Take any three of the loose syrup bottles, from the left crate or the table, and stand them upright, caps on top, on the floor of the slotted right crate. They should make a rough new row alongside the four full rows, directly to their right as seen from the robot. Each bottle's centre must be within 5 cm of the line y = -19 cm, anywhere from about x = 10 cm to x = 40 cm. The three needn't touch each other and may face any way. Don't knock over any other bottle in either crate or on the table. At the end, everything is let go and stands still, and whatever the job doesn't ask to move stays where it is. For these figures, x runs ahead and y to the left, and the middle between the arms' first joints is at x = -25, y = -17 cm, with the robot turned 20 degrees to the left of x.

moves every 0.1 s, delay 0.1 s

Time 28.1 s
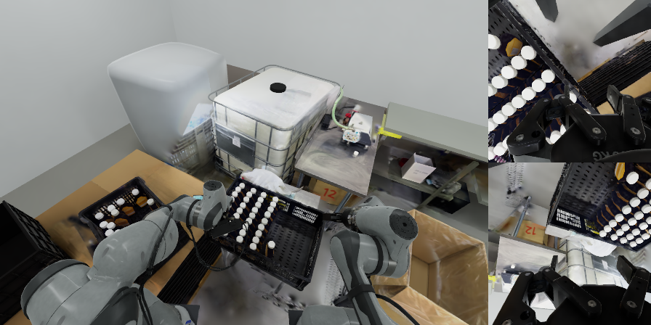C547 R598686344500586551400498505087e578644194 L477738346507599486408501461060e426616259

L461499498
L462499497502500501500
L462500498
L462500498
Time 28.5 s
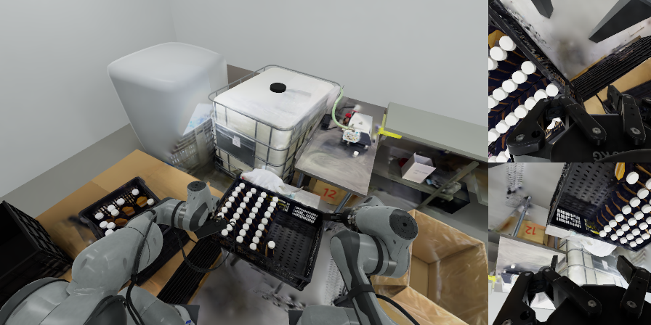C547 R598686344500586551400498505087e578644194 L461738345506599487408501462060e421616253

L462500498
L462499497501500501500
L463499497
L463500496502500502500
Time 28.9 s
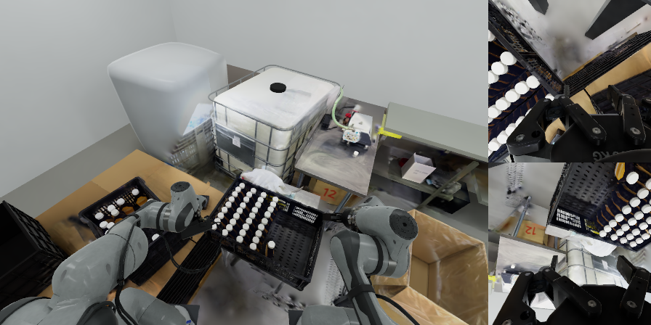C547 R598686344500586551400498505087e578644194 L446738345506599488408501461060e419617248

L462500496
L462500496
L462500495
L463500494501500501500
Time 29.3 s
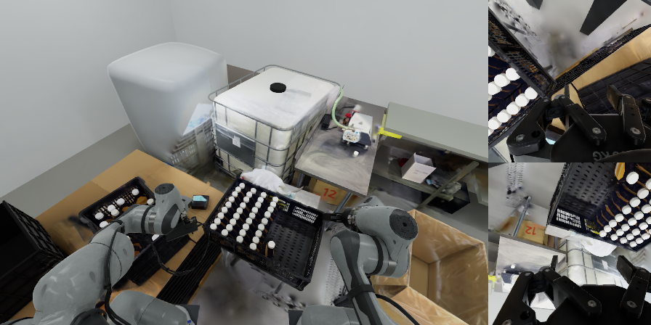C547 R598686344500586551400498505087e578644194 L431738344505599490408501461060e417619243

L464499493
L463499491
L463500489501500501500
L464500489
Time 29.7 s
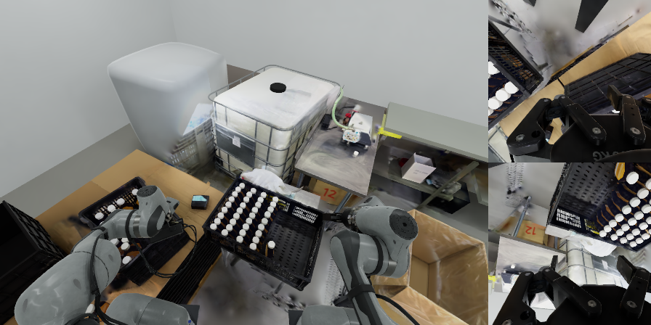C547 R598686344500586551400498505087e578644194 L417738342505599491408501461060e417620238

L465500487502500501500
L464500487
L465501486501500502500e507503489
L466501484
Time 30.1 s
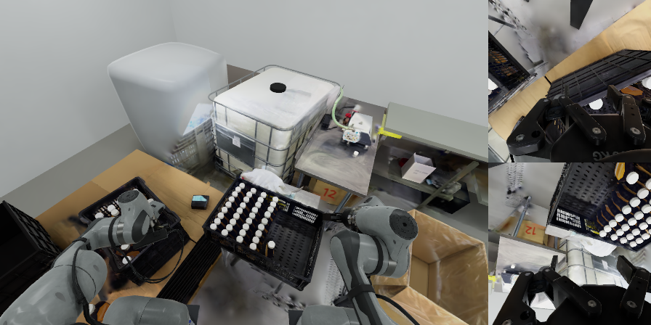C547 R598686344500586551400498505087e578644194 L402738338504600493408501461060e417622233

L467501483
L467500482501500501500
L468500480
L469500479501501501500
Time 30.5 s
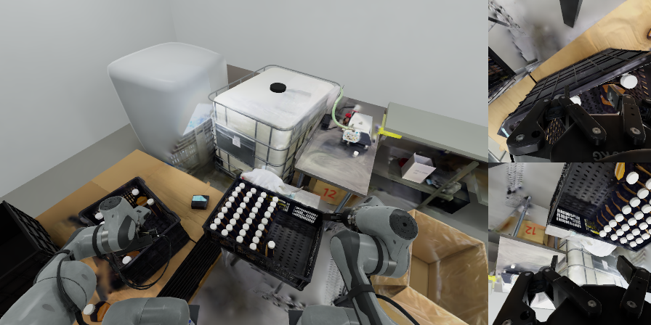C547 R598686344500586551400498505087e578644194 L389738332503600494408501461060e420623229

L469500478
L470500477501500501500
L471500476
L472501476501500501500
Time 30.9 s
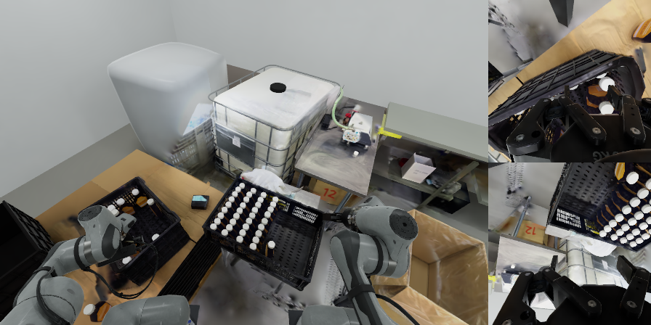C547 R598686344500586551400498505087e578644194 L376738323503600496408501461060e422625225

L472501474
L473500474501500501500
L474500473
L475500472501500501500
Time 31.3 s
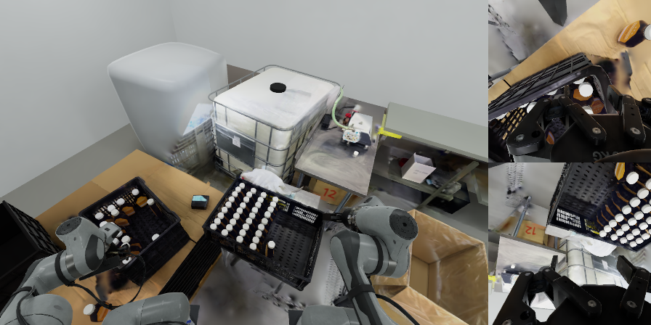C547 R598686344500586551400498505087e578644194 L365739314502600497408501461060e425627221

L476500471
L476500470501500502500
L478501469
L479501469
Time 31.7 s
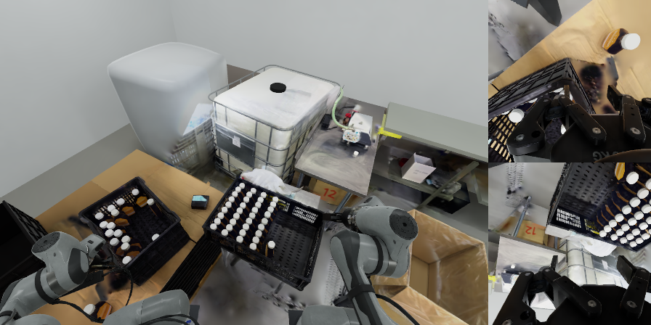C547 R598686344500586551400498505087e578644194 L355739302501600499408501461060e428629218

L479501470
L478500469
L479500469e503506492
L481501471e502505493
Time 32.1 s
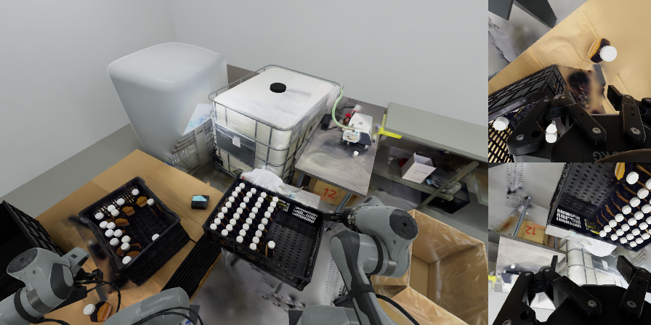C547 R598686344500586551400498505087e578644194 L346740290501600499408501461060e431630216

L488500481
L490500485
L491499485
L489500483
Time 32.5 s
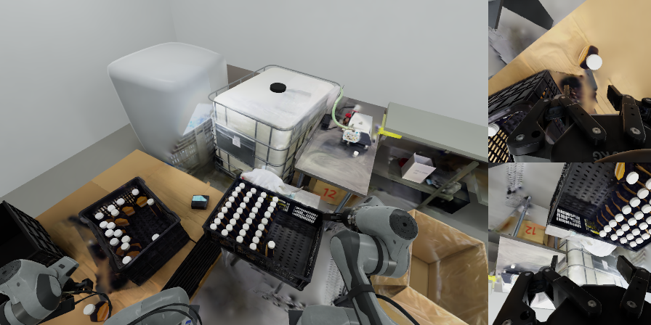C547 R598686344500586551400498505087e578644194 L341740283501600499408501461060e431631214

L492500487
L494500490
L494500491
L494500491
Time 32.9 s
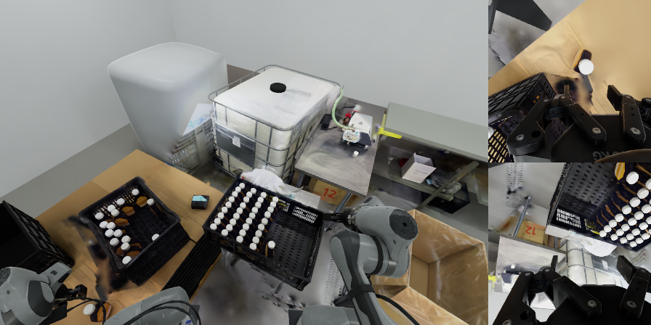C547 R598686344500586551400498505087e578644194 L338740278501600500408501461060e431631214

L495500491
L495500492
L496500492
L497500494
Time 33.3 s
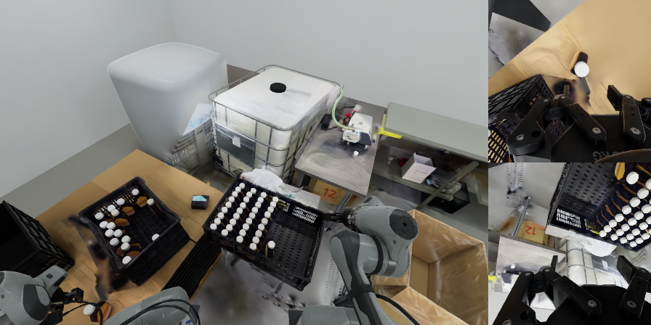C547 R598686344500586551400498505087e578644194 L336740276501600500408501461060e431631214

L499500497
L499500498
L499500498
L499500498
L499500498
hold
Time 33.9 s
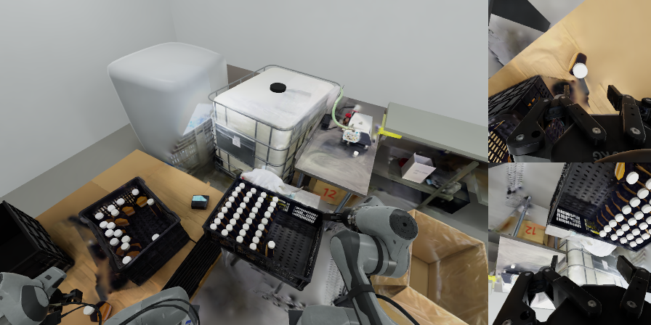C547 R598686344500586551400498505087e578644194 L336740275501600499408500461060e431631214

hold
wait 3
L501515500
L502529500
L503532501
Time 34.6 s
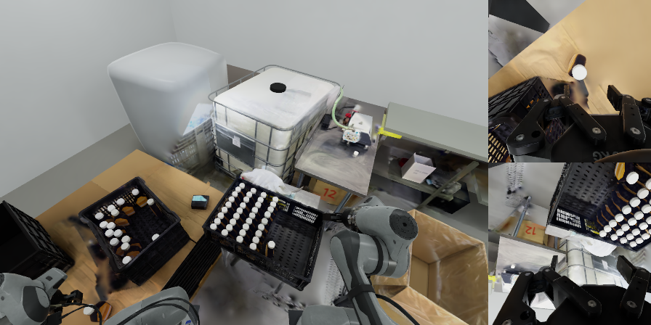C547 R598686344500586551400498505087e578644194 L336743274501600499408500461060e430630215

L500530502
L499531500
L500531501
L500530502
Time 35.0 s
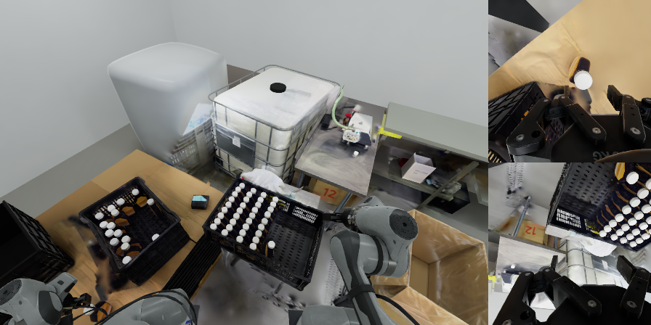C547 R598686344500586551400498505087e578644194 L337757274501600499408500461060e422627222

L499532501
L499531501
L499525502e474498516
L499521501e477502509
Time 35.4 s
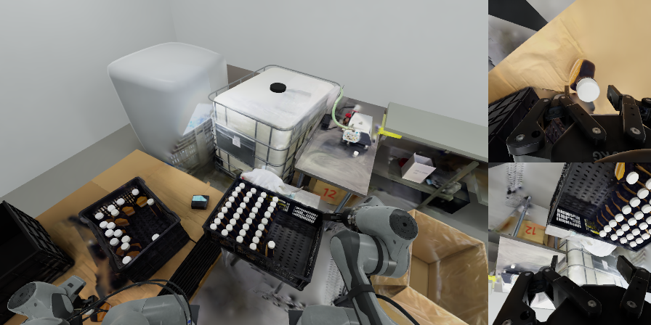C547 R598686344500586551400498505087e578644194 L337768275500600498408500461060e411624231

L499517500
L499511500
L499504501500500500460
L500502500501500500460
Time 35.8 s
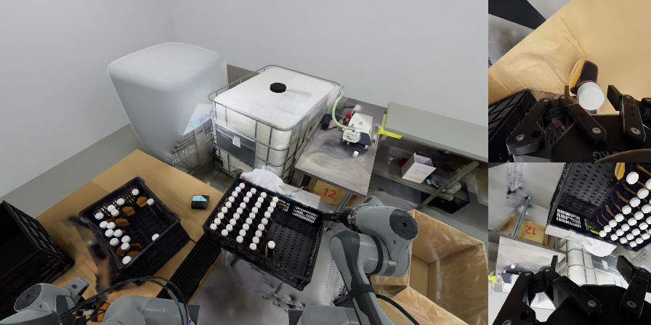C547 R598686344500586551400498505087e578644194 L336774275500600499408500461058e405624233

L501500500501500500460
L501500501501500500460
L501501501500500500463
L501501501500500500463
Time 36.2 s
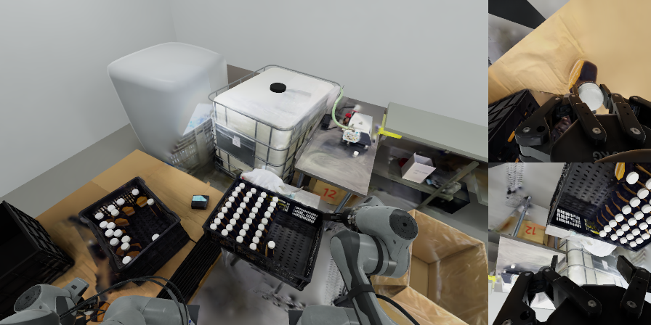C547 R598686344500586551400498505087e578644194 L336774274500600499408500461037e405625233

L501501501500500499463
hold
hold
hold
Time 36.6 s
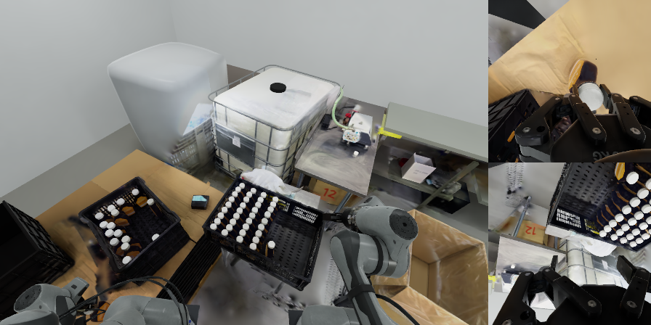C547 R598686344500586551400498505087e578644194 L336774275500600499408500461037e405625233

hold
L502491501
L502482501
L500466499
L499457499
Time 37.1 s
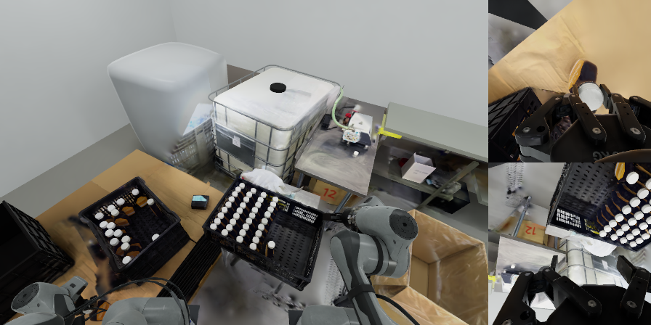C547 R598686344500586551400498505087e578644194 L337769275501600499408500461037e410625231

L501450500
L502449501
L504449505
L505449507
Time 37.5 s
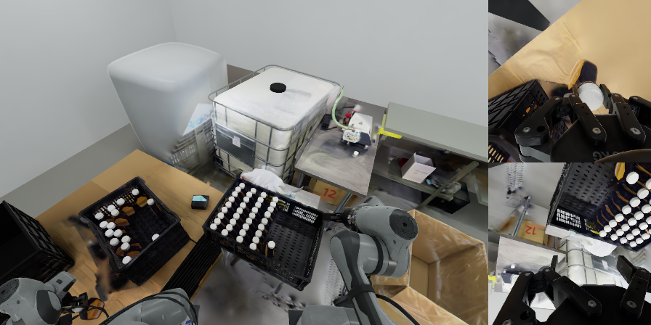C547 R598686344500586551400498505087e578644194 L337750275501600500408500461037e426629218

L507450508
L507450507
L507450508
L507450509
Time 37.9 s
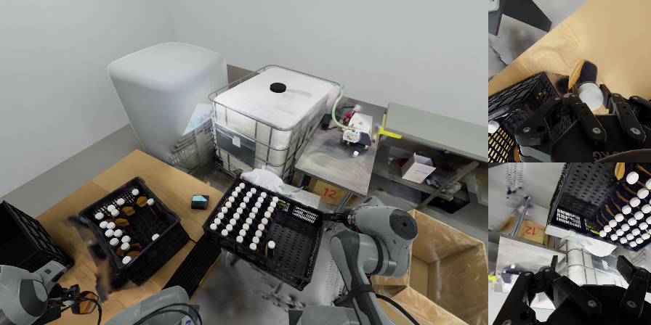C547 R598686344500586551400498505087e578644194 L339730278501600500408500461037e435633212

L510452514
L513453519
L519461527
L523468532
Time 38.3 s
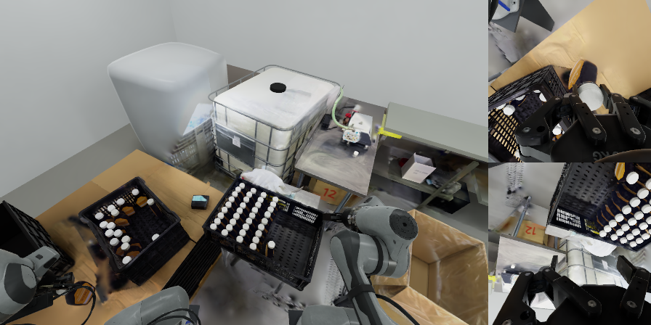C547 R598686344500586551400498505087e578644194 L343712285501600499408500461037e438635210

L523481533
L521487530
L518492525
L519495526
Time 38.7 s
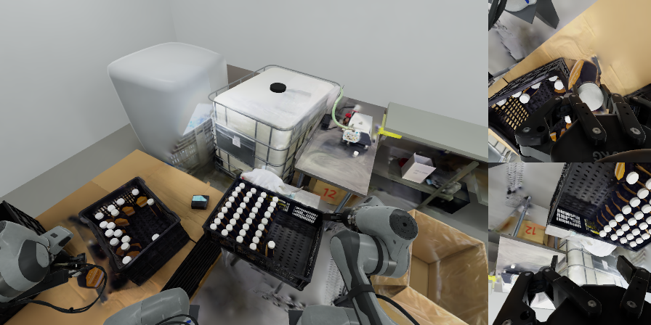C547 R598686344500586551400498505087e578644194 L352704297501600499408500461037e437635210

L519497527
L517498527
L510498517
L508498512
